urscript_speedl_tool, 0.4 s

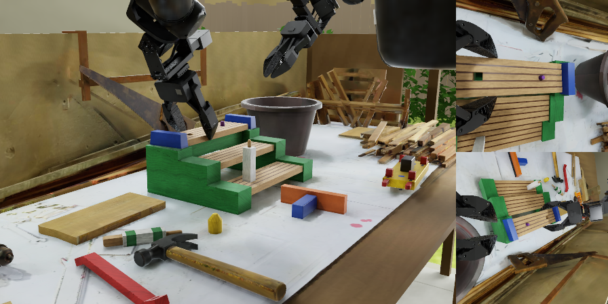R 111 114 1341, -56 71 -42, -59 1 81, 23. L -69 240 1148, 27 88 39, 81 0 -58, 70. Camera 351, 0 23 97, 100 0 0

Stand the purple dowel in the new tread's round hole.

speedl(in_tool([-0.012, 0.006, -0.014, 0.09, -0.08, -0.09]), a=5) # right
rq_move(188) # right
speedl(in_tool([0.000, 0.000, 0.000, 0.00, 0.00, 0.00]), a=5) # left
rq_move(103) # left
